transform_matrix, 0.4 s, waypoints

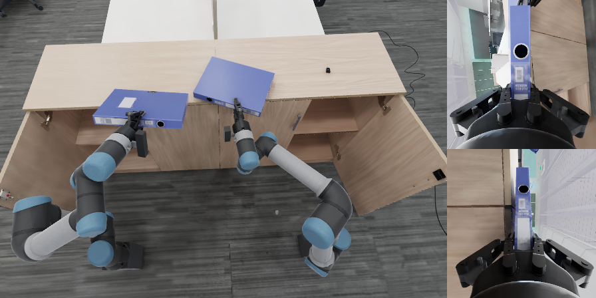R 546 -100 32, 99 11 1, -1 -1 100, 35. L 406 267 163, 86 -22 -46, -45 12 -89, 34. Camera -119 -3 948, 44 -3 -90, -6 -100 0
right matrix: -0.114 -0.005 0.993 0.546 0.993 -0.006 0.114 -0.100 0.005 1.000 0.006 0.032; gripper: 0.035
left matrix: -0.252 -0.447 0.858 0.406 -0.968 0.119 -0.223 0.267 -0.003 -0.887 -0.462 0.163; gripper: 0.034

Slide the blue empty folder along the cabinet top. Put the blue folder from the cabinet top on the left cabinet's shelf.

right matrix: -0.270 -0.005 0.963 0.542 0.963 -0.006 0.270 -0.010 0.005 1.000 0.006 0.033; gripper: 0.000
left matrix: -0.264 -0.738 0.620 0.377 -0.964 0.203 -0.170 0.377 -0.001 -0.643 -0.766 0.168; gripper: 0.000
